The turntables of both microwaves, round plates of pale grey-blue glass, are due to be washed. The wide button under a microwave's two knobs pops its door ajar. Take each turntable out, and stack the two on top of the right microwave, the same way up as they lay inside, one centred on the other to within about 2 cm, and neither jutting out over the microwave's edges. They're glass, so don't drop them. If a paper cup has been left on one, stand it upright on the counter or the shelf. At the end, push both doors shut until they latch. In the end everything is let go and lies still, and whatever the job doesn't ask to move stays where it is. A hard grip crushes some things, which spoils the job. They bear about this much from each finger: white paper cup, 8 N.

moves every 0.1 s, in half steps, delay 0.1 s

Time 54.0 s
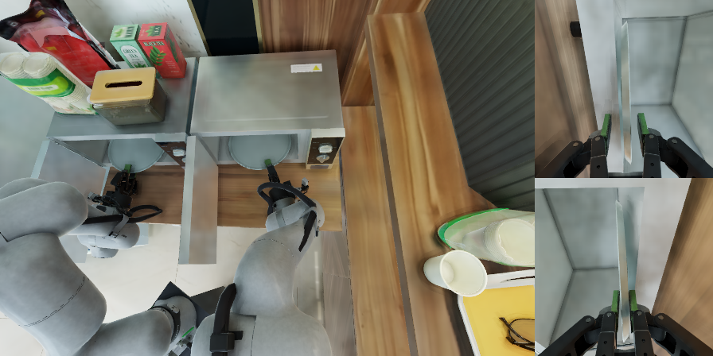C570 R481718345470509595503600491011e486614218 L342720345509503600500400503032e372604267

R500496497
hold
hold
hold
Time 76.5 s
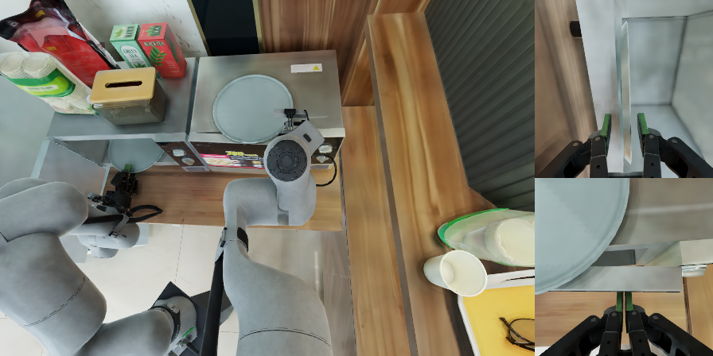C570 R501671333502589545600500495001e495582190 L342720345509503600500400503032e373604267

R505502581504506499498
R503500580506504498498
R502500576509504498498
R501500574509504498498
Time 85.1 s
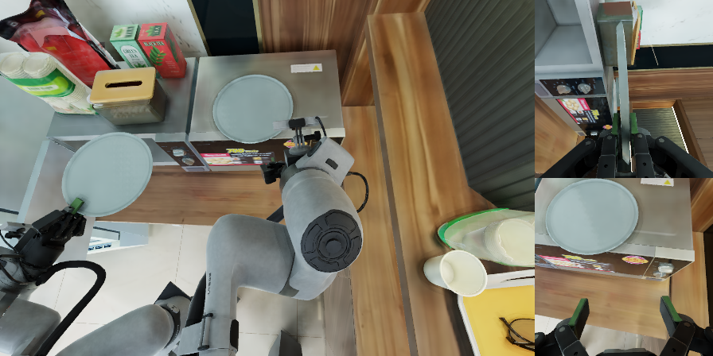C570 R503635312491577564599499515085e492569156 L365647291554499584500400499010e400576172

L573434536506536492490
L576442539506540492490
L569444539506540492490
L564448543505540491490
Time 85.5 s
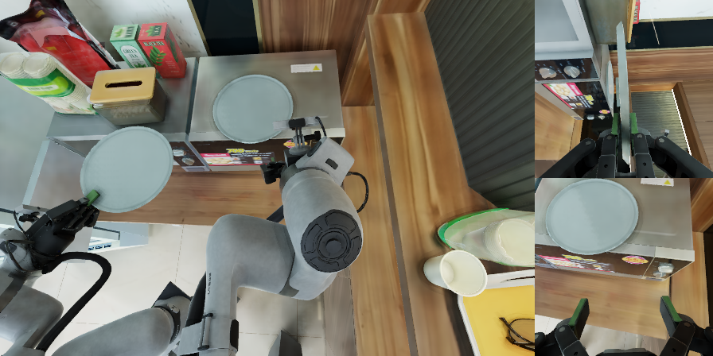C570 R503635312491577564599499515085e492569156 L379644295567499574500400498010e397575173

L564450546504540492490
L561452549504540492490
L563454555504536492490e469474595
L564454559505532491490
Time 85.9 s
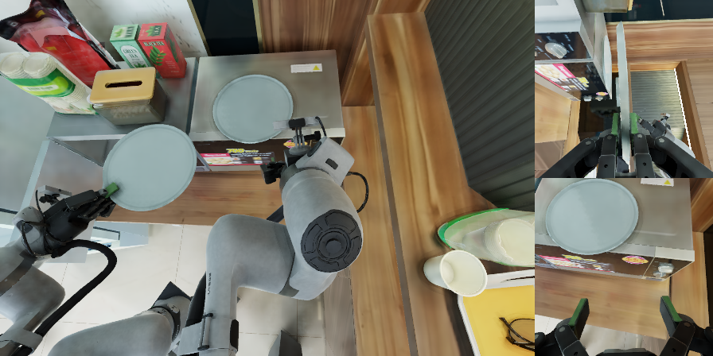C570 R503635312491577564599499515085e492569156 L392644299580500560500400500010e392573180

L568454564507528489490
L544452554507518489490
L546452556508514488490
L548452559510508490490
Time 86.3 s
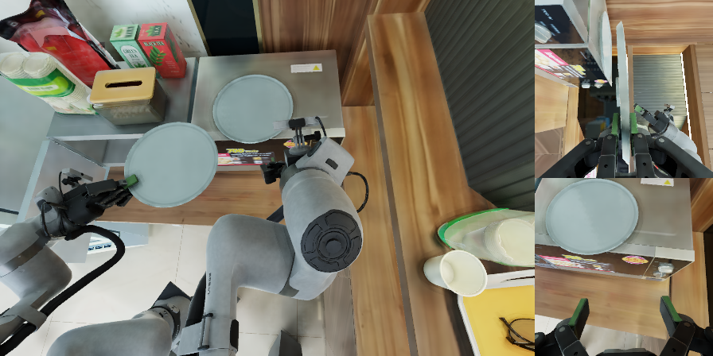C570 R503635312491577564599499515085e492569156 L403645304587501550501400502010e390571188

L560450564511508488490
L547452557510506490490
L551458562508500491490
L553460568508492491490
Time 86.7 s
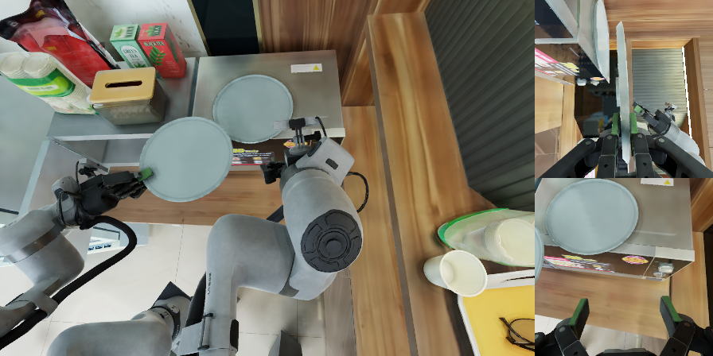C570 R503635312491577564599500515085e492569156 L413644309589500546500400501010e390570192

L565460573508488491490
L553460558508492491490
L557462554508488491490
L560460557510484490490
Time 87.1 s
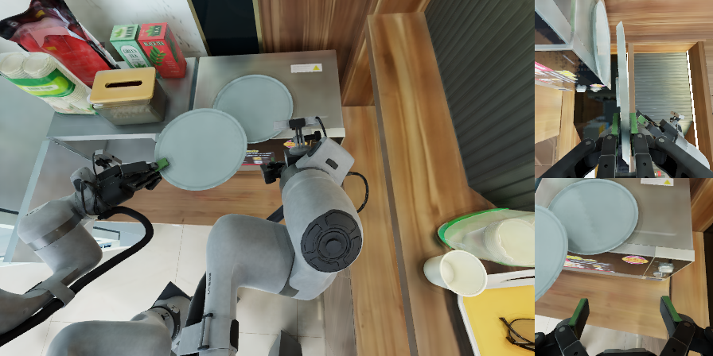C570 R503635312491577564599500515085e492569156 L422645316587501549501400501010e390570194

L569460565508480488490
L555456551508484488490
L559454550510484490490
L560452554511482488490
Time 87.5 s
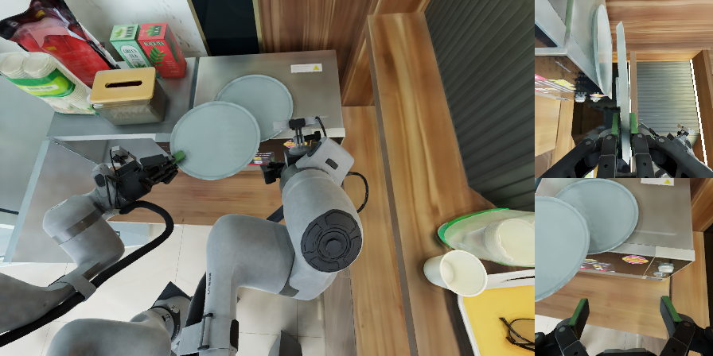C570 R503635312491577563599500515085e492569156 L432647322583502556501400502010e392570195

L572452563511478488490
L557450551511484488490
L562454553510484490490
L561456559511482491490
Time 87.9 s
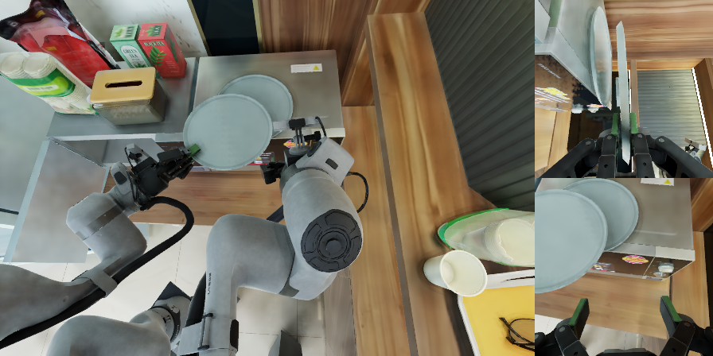C570 R503635312491577563599500515085e492569156 L441647327578501562501400501010e393569196

L565458566511480491490
L562458563511484491490
L554464559511486491490
L543470558511486491490
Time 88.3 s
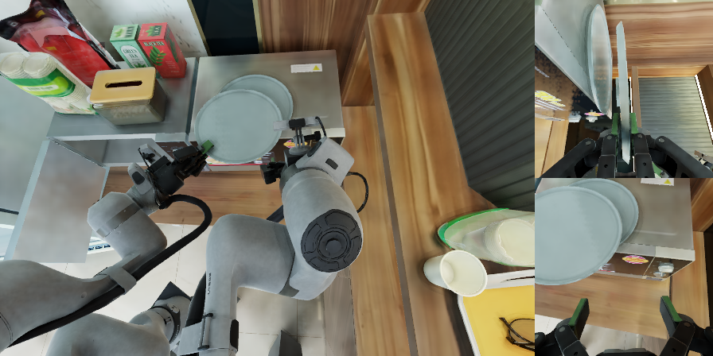C570 R503635312491577563599500515085e492569156 L450649330573501568501400501010e394569199

L536472556511486491490
L530472553511486491490
L528468550511488491490
L525464549511490491490
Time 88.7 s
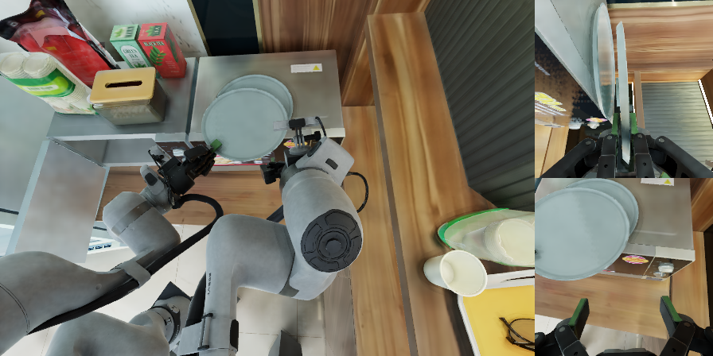C570 R503635312491577563599500515085e492569156 L454652332569501572501400501010e396569202

L524462548511490491490
L524460548511490491490
L525460547511490491490
L523458543511492491490
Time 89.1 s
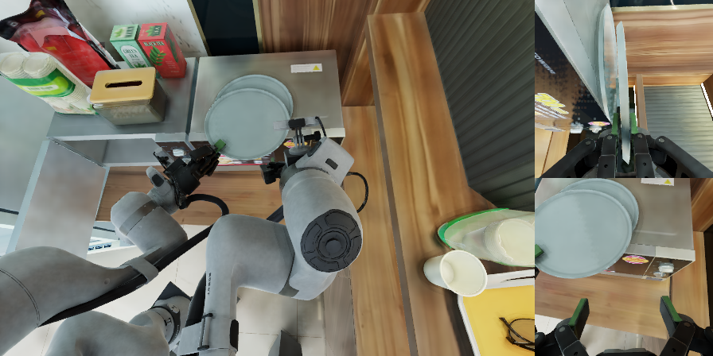C570 R503635312491577563599500515085e492569156 L455654333567502574501400501010e397568204

L519454542511494491490
L516452541511494491490
L513450541511494491490
L513448541511496491490
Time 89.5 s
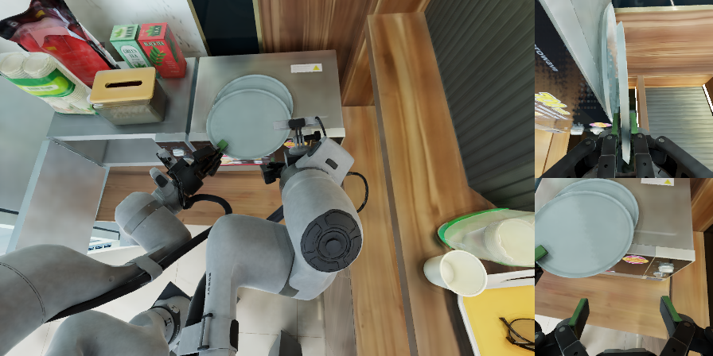C570 R503635312491577563599500515085e492569156 L456655333566502575501400502010e398568206

L512448540511496491490
L511454535509498492490
L509470524508498494490
L505486512505500496490
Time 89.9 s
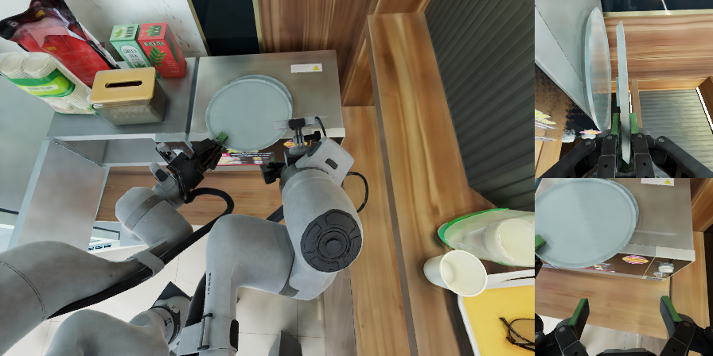C570 R503635312491577563599500515085e492569156 L457649338565497576498400498010e398568206

hold
L499504496
L498502494
L496500495
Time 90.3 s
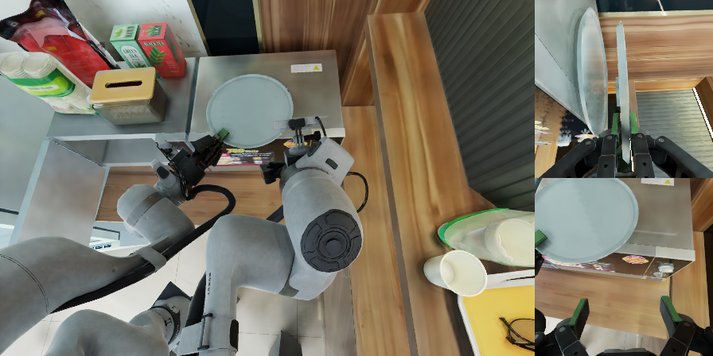C570 R503635312491577563599500515085e492569156 L458649339565496576498400497010e399568208

L496498495
L496498495
L496498495
L496498495
L496520493
L495540488
L495548488498500501490
L495552494
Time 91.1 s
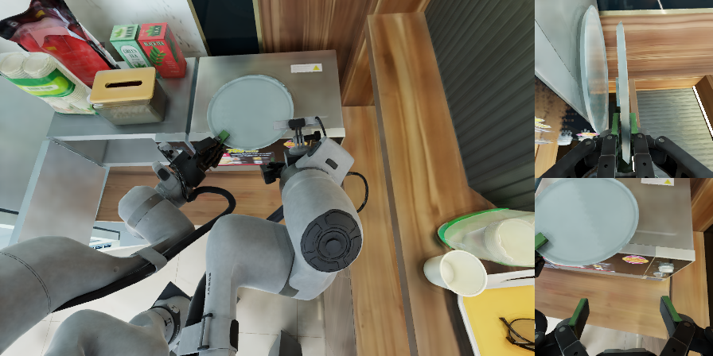C570 R503635312491577563599500515085e492569156 L458652337565496575498400496010e399568209

L494544499496498501490
L495536504
L495526504
L495522504498498501490
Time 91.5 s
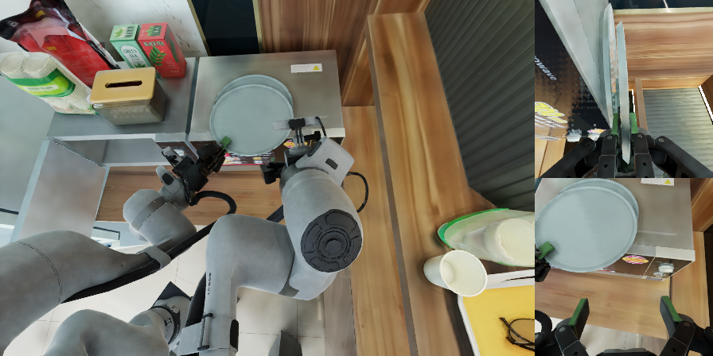C570 R503635312491577563599500515085e492569156 L458657337565497576498400498010e400569212

L495518504
L496518501
L496518501
L496518501
L496518501
L496518501
L496518501
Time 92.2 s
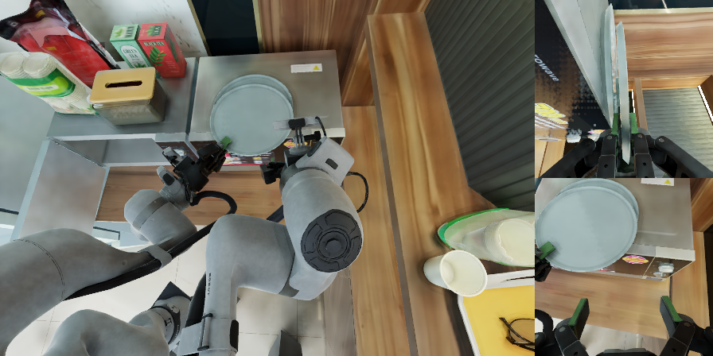C570 R503635312491577563599500515085e492569156 L458657337565497576498400497010e400569213

L496516501
L496516501
L497516500497500503517
L497514500497500503517
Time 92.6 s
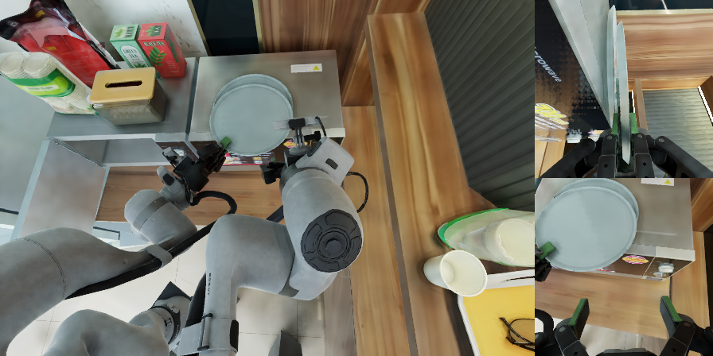C570 R503635312491577563599500515085e492569156 L458658337565497576498400497010e401569214

L497514500497500503517
L502512499497500503509
L503510497
L505506496
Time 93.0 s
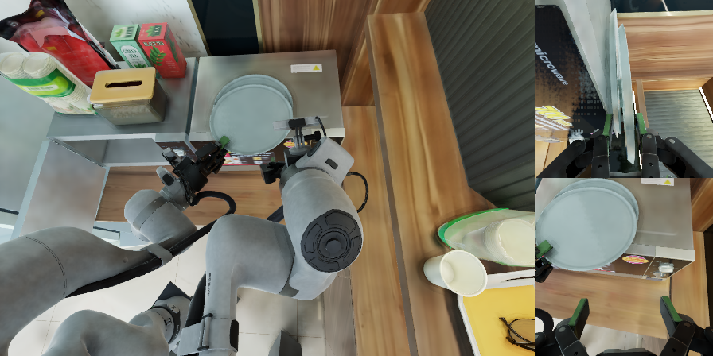C570 R503635312491577563599500515085e492569156 L457659337565497576499400498028e401569214

L504502499
L504502499
L504500499
L504500499
L504500499
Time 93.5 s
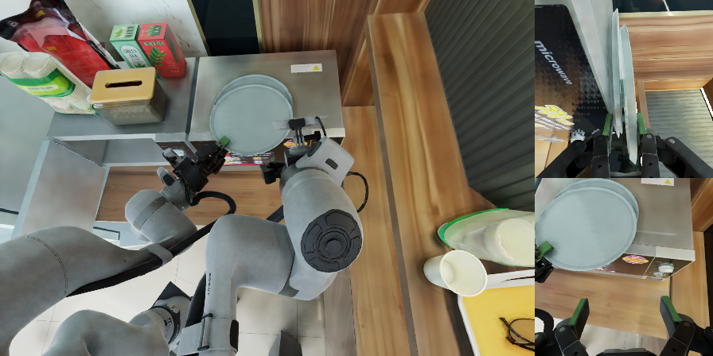C570 R503635312491577563599500515085e492569156 L457659337565498576499400498028e401569214

L504498499498500501520
L504498499500500500520
L503496500500500500517
L500494500500500500508
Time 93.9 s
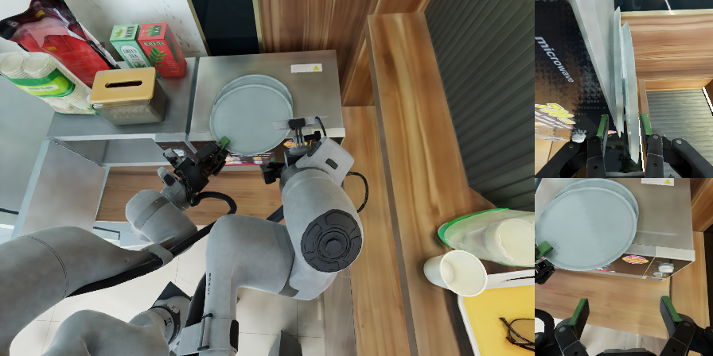C570 R503635312491577563599500515085e492569156 L458660337565499576499400499047e401569214

L498496501
L500496500
L499496498
hold
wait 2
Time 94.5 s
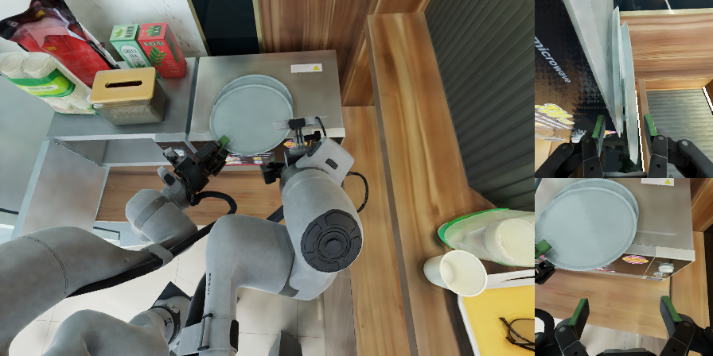C570 R503635312491577563599500515085e492569156 L458659337565499576500400499048e401569214

hold
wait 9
L485500481
L473500468
L468498461
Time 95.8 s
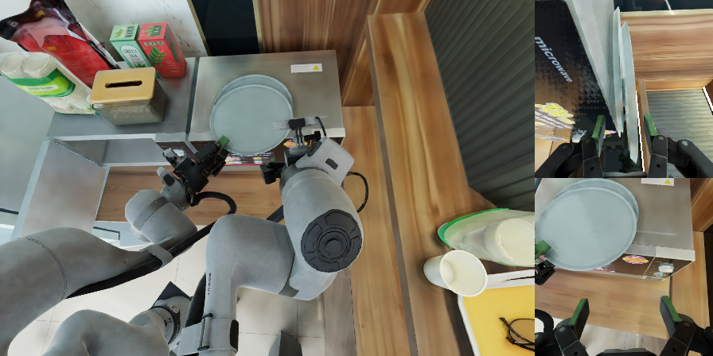C570 R503635312491577563599500515085e492569156 L456660336564499577500400499048e400569213

L469494459
L473492460
L476490465
L479492471
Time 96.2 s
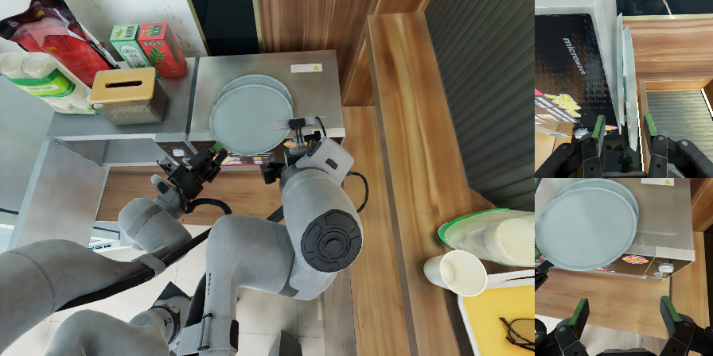C570 R503635312491577563599500515085e492569156 L453660331563500577500400500048e398568208

L481492474
L482494478
L482494478
L484494480
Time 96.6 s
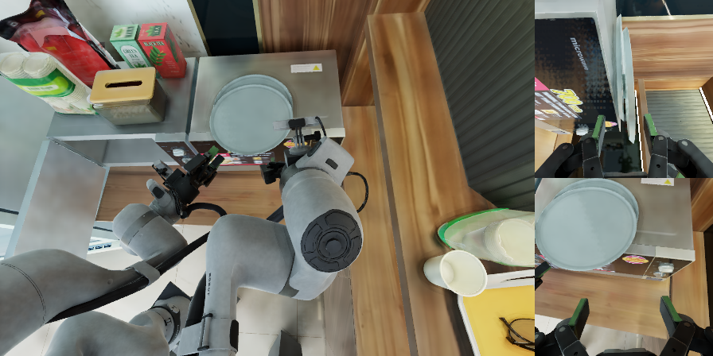C570 R503635312491577563599500515085e492569156 L450660328563500577500400500048e397568205

L487494485
L491494489
L494494492
L495494494
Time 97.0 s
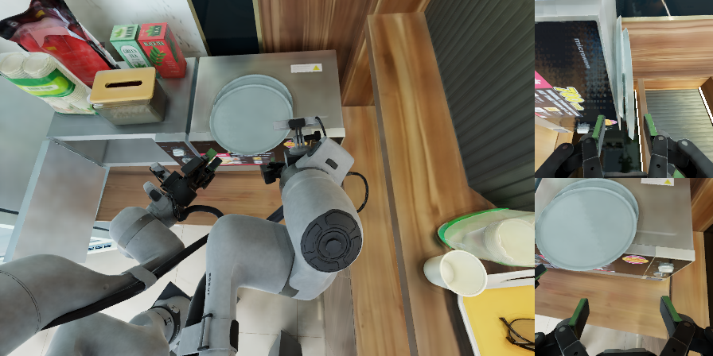C570 R503635312491577563599500515085e492569156 L449660327564500577500400500048e396569203

L496496495
L500496497
hold
hold
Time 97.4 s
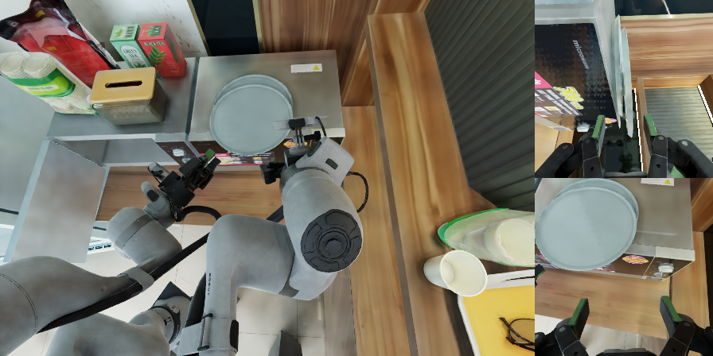C570 R503635312491577563599500515085e492569156 L448659326565499576500400499048e396569202

hold
hold
hold
L476486502495498504491
L449472501492494506491
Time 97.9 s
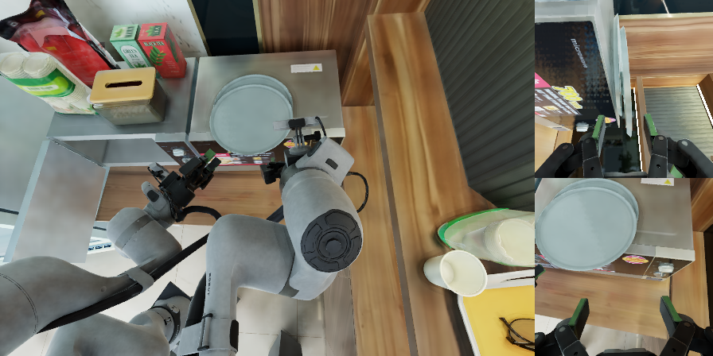C570 R503635312491577563599500515085e492569156 L448659326565499576499400499045e396569200

L424456502488490510493
L434456502489490509500
L432448502489488509490
L428448500488488510490
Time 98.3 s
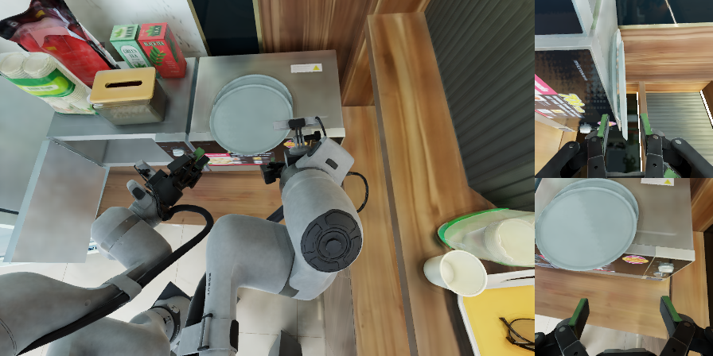C570 R503635312491577563599500515085e492569156 L439654326562505578503400504038e394570191

L419446502486488511490
L433454503489490509500
L430450506489488509490
L427452506488488510490
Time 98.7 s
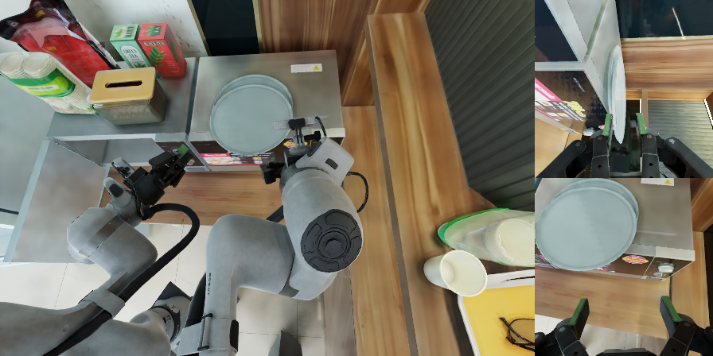C570 R503635312491577563599500515085e492569156 L429648326558513580508401510027e392573180

L417446506486488511491
L432454509491488508500e474520459
L428452507491488508491e474520462
L427454506488488510491
